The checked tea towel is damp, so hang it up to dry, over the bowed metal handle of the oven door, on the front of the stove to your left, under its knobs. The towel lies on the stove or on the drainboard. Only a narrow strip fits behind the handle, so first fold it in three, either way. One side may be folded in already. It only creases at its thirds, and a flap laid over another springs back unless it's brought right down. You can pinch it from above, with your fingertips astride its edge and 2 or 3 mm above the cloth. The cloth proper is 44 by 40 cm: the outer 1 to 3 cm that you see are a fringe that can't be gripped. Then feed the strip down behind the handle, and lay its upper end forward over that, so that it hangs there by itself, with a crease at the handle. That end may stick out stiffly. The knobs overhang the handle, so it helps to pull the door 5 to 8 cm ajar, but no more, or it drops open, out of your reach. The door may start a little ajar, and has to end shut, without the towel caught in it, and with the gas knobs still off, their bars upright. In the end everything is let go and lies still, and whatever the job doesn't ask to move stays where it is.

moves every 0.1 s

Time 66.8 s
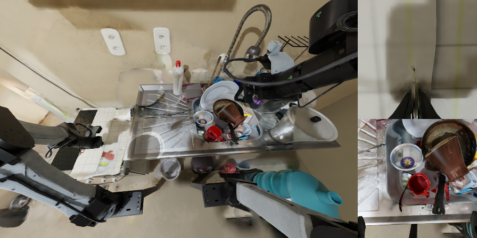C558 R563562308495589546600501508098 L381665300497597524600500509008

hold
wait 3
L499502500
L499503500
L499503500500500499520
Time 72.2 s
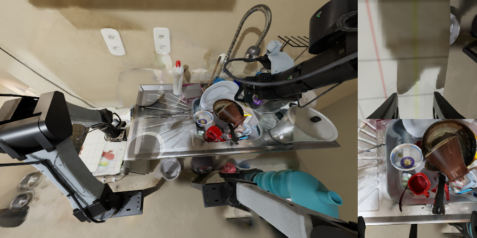C558 R563562308495589546600501508098 L414665305506600496599494510034

L496504509504500501500
L497503508503500501500
L498502506
L498500505
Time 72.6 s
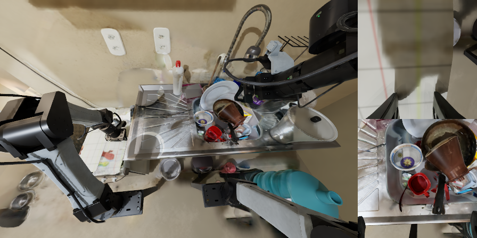C558 R563562308495589546600501508098 L414666307505600498599495510034

L499499504
L499499502
L499499502
L499499502
hold
L499499502
hold
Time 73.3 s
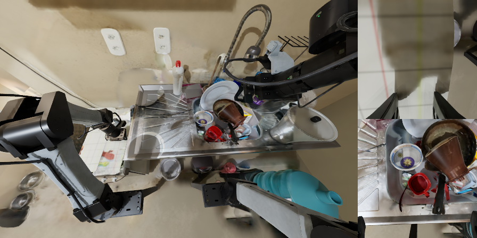C558 R563562308495589546600501508098 L413666308505600499599495510034

hold
hold
L500500499500500500466
L500500499500500500466
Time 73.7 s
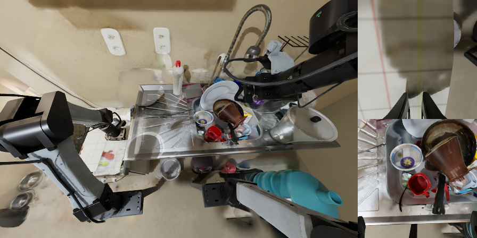C558 R563562308495589546600501508098 L413666308505600499599495510011

L500500499500500500486
L500500499500500500492
L500500499500500500492
L500500499500500500492
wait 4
L500493499
L499485499
L495468498
L492451498
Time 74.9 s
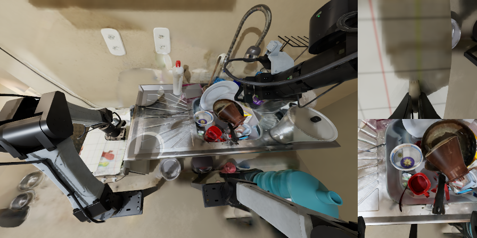C558 R563562308495589546600501508098 L413664308505600499599495510009

L484437498500501501492
L476432498
L468436495
L465442491
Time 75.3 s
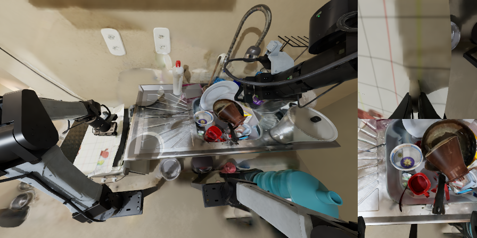C558 R563562308495589546600501508098 L407650309504600501599496511009

L461449489498503501492
L457452488498503501492
L456459488498503501492
L456466488498504501492
